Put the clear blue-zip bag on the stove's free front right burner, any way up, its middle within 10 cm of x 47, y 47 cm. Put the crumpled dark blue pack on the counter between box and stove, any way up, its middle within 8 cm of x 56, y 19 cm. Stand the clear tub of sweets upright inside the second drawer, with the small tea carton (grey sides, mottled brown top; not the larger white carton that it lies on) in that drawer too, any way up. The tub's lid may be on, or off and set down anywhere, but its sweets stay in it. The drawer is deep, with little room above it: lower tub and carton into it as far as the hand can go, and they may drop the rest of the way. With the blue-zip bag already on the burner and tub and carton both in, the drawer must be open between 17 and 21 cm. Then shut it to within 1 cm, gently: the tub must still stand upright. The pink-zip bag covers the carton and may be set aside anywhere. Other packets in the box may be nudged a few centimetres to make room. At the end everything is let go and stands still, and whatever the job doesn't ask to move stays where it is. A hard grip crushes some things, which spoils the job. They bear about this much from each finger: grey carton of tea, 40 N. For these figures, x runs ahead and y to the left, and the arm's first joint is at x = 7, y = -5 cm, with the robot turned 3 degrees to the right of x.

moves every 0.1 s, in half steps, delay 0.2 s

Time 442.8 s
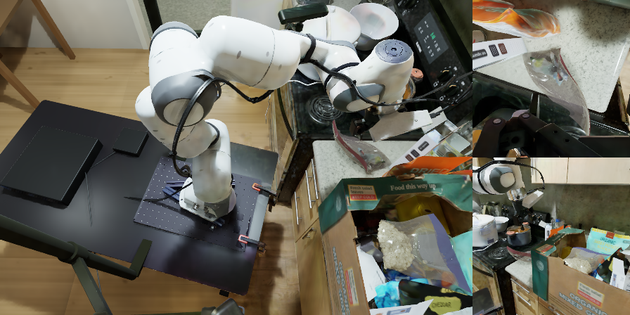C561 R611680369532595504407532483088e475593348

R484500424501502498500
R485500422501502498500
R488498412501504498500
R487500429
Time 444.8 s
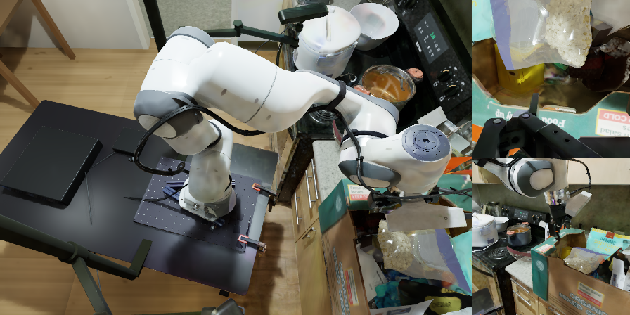C561 R611678309535594499406535502088e477593342

R520528438503502492500
R527544446503502490500
R526552454501502488500
R524570463502502487500
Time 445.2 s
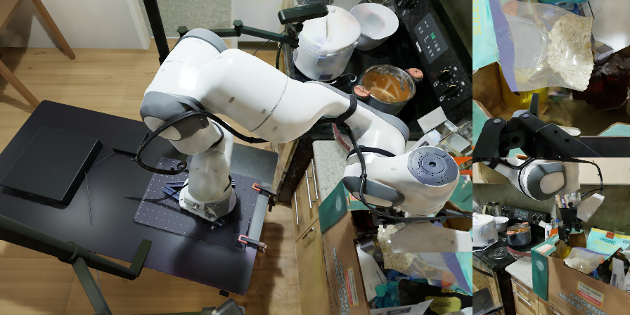C561 R613681298537593497407537506088e481593341

R522584477503502485500
R515574489502500487500
R515578496501500488500
R514574501499500487500
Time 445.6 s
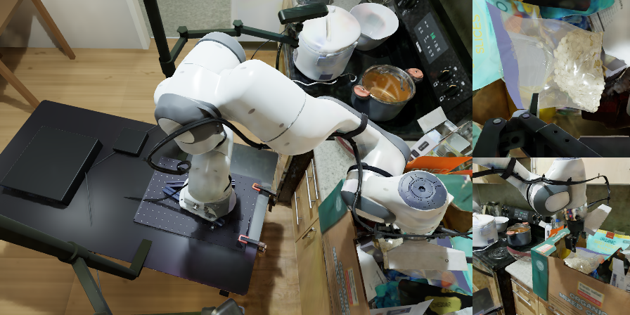C561 R617690291541591496410541510088e488593339

R516570502501500486500
R509552501500498490500
R506544499499498492500
R504536498499498492500
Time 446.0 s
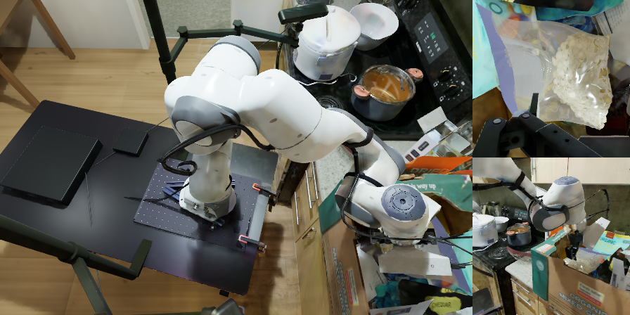C561 R619701291546589496412546511088e495594338

R503532500499498492500
R501532498500498493500
R498528499
R498526499499500494500
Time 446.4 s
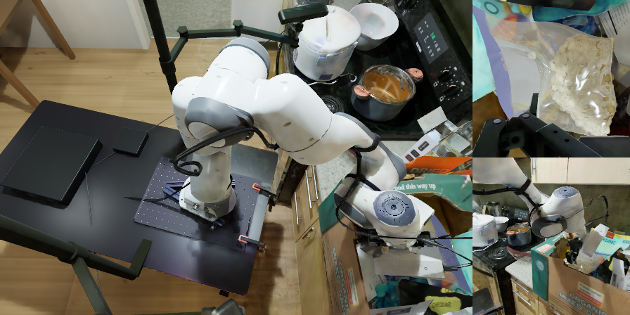C561 R621706291548588496413548512088e500595337

R500522497
R501522498496500495500
R500520497
R498514499
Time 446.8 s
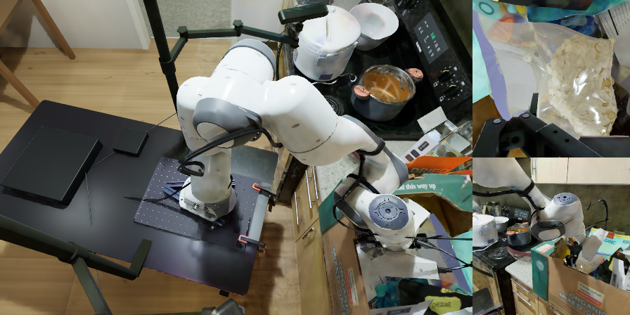C561 R621710290549587496414549513088e503595338

R498508499
R498504499
hold
hold
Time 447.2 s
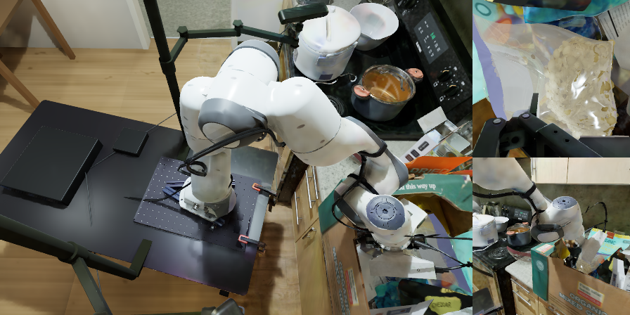C561 R622712290550587496414550513088e505596338

hold
hold
R498502503
R498502503
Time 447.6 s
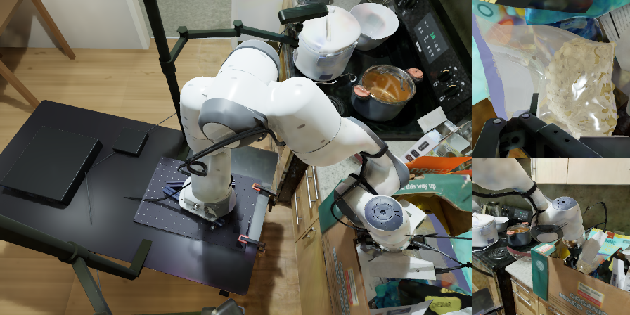C561 R622712290551586495415551512088e505596338

R498502503
R496500502
hold
hold
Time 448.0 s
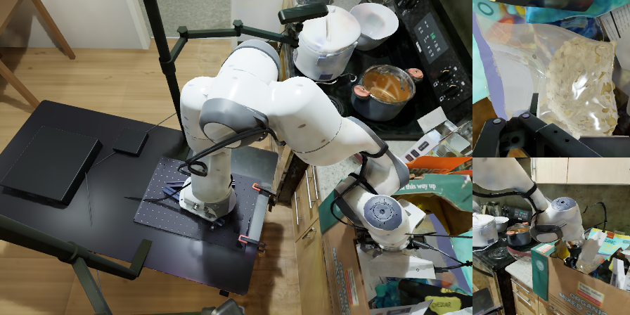C561 R622712290551586495415551511088e505596338

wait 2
R508516499
R518534499501498498500
R524546498
R532552494
R535546489
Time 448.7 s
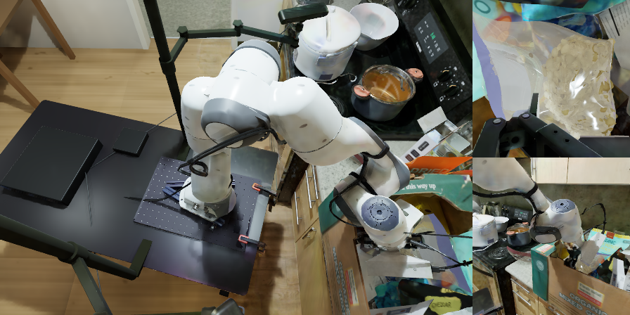C561 R621714291552586496415552512088e507596338

R534532488
R532524486499498502500
R529518487
R527518490
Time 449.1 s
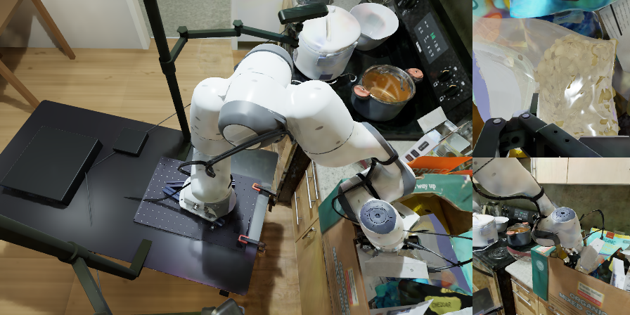C561 R623720291551586496415551511088e513598338

R526518492
R526520492
R526520492501498498500
R524516490e523512482
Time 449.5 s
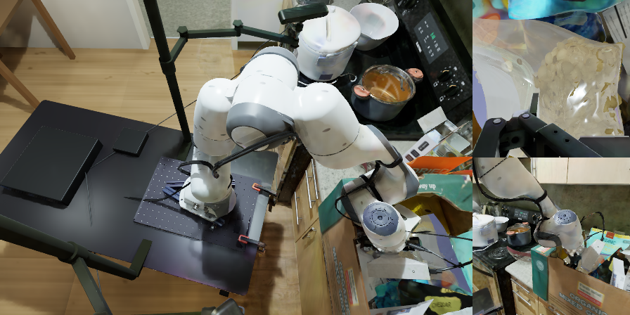C561 R625723291551586496414551511088e516600338

R521510491e517510483
R519504491
R517502490
R516500492
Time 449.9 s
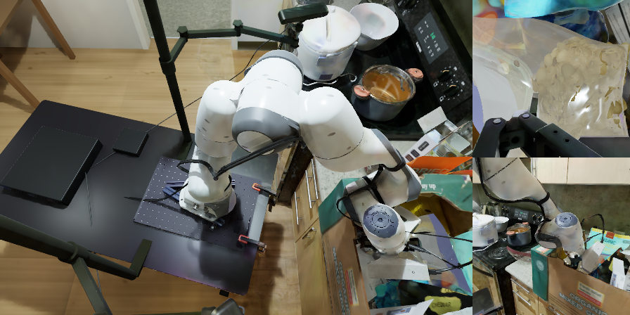C561 R626725291551586497415551511088e518601337

R515500493
R512502494
R508504496
R504504498
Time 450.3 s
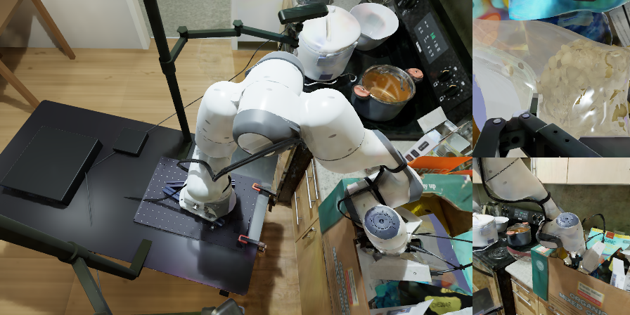C561 R628725290551586497415551511088e519601336

hold
hold
hold
R500500500500498500460
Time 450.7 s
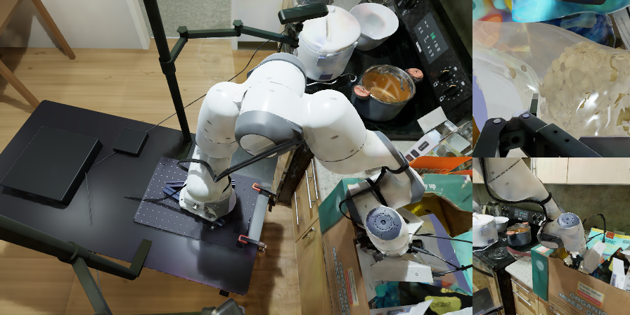C561 R628725290551586497415551510088e520602336

R500500500500498500460
R499500502500500500460
R495508504500500503460
R493508502500500503460
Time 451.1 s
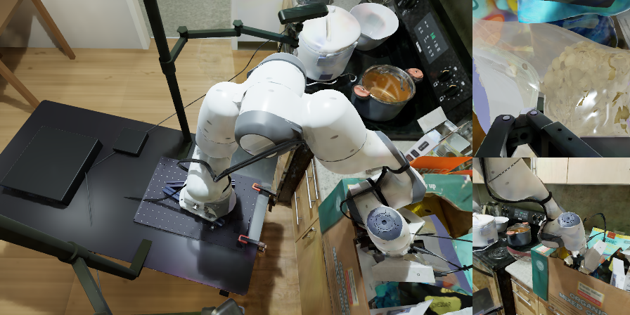C561 R629724289552585497415552510077e520602336

R493508502502500501460
R493508502502502501460
R492508504502502501460
R494508505
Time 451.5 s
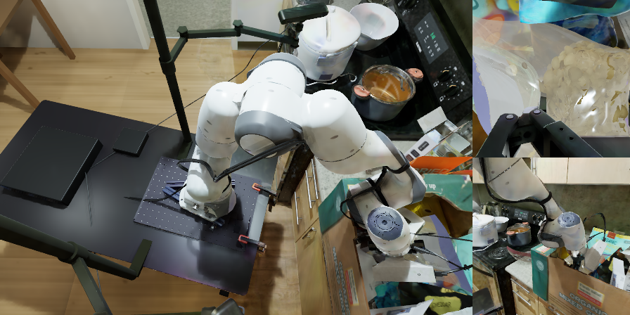C561 R629724289552585497415552509073e520602336

R494508505
R492508504
R492508504
R492508504
R492508504
R492508504
R492508504
R492508504
R492508504
R492508504
R492508504
R492484504
R489462505
R486440505
R480424507
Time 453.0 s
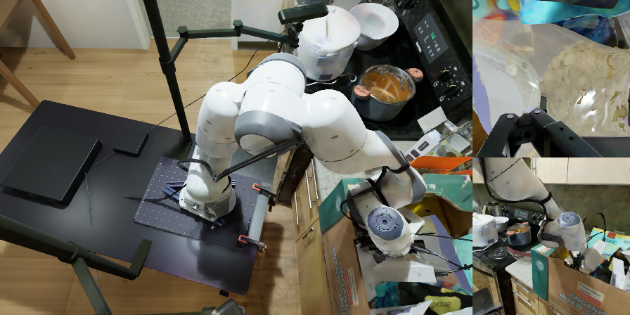C561 R629724289552586496415552508073e519601336

R480410510506504499460
R479402512508504499460
R485394514508506499460
R492384514508506499460
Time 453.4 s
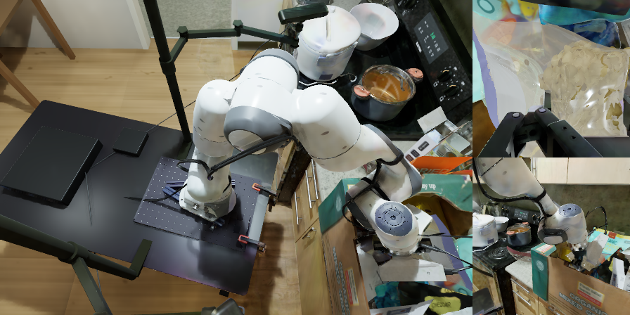C561 R629716288551586495414551506064e514599337

R502378514507506498460
R511374515508504496460
R529372514508504496460
R542372511508504499460
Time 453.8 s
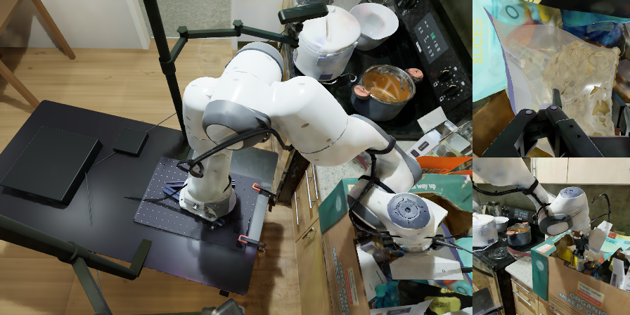C561 R630703288551586495414551507046e506596337

R549370508507504500463
R549372508506502505471
R509372519505498514478
R471368526500494520482
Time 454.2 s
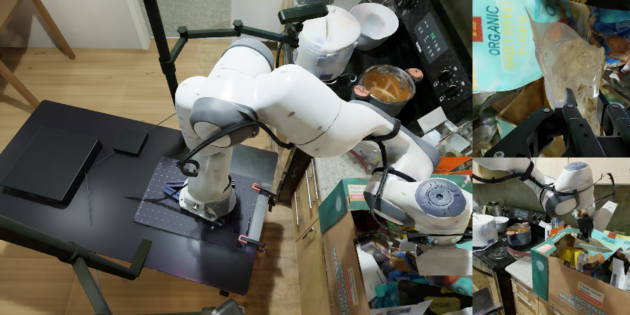C561 R637684288553585495415553506021e501595338

R440356531498494523483
R422346535498492523484
R412340540498492523485
R409342540496492522490
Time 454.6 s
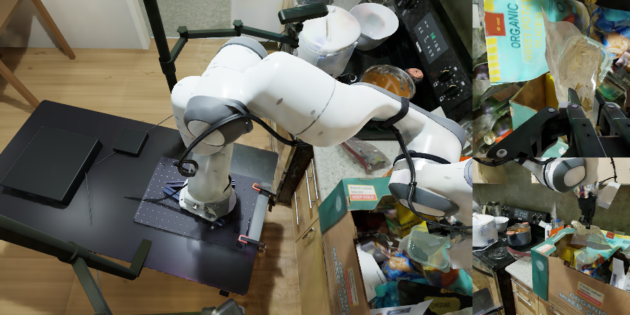C561 R636668291544590496410544501016e498594338

R433386530498496516490
R457430521500500507490
R479470512
R487490508
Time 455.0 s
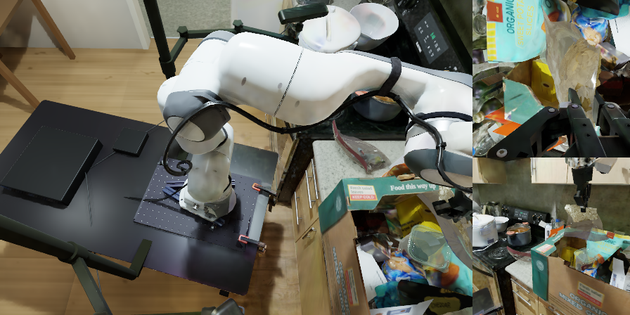C561 R625648295535593496407535494016e490593340

R490494507503504502490
R491492509
R491490509
R494488508
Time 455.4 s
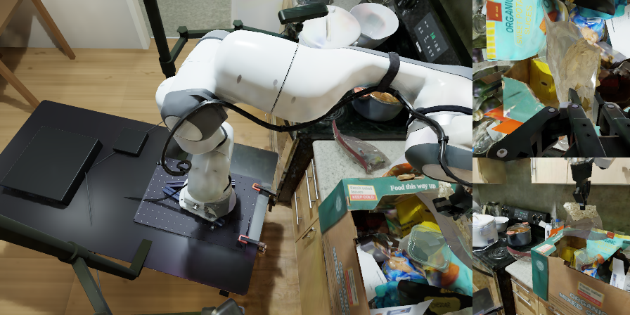C561 R624647295534594496406534494015e489593340

R495488506
R496490505
R498494503
hold
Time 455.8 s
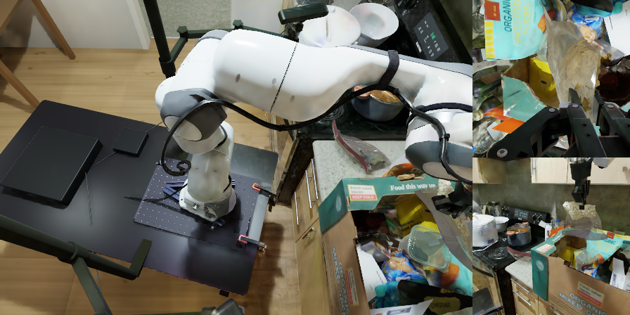C561 R623646296534594496406534496015e489593340

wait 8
R501504498
R500504497
R500504497
hold
hold
hold
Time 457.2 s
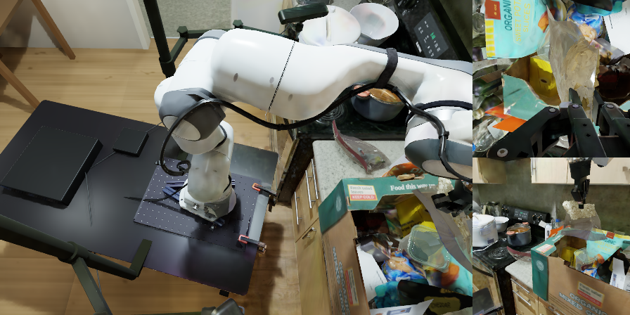C561 R623645296534594496406534496015e488593340

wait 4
R500498530500500503490
R498498560501500506490
R496500586501502508490
R491498577500502510490
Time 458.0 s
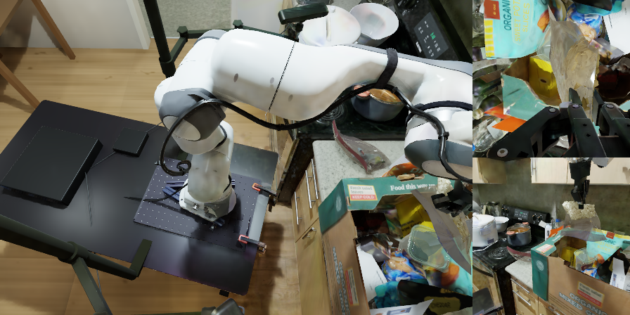C561 R623645297534594496406534496015e488593341

R485496581500502510490
R480494582500502510490
R477494590500504510490
R479492573500504510490
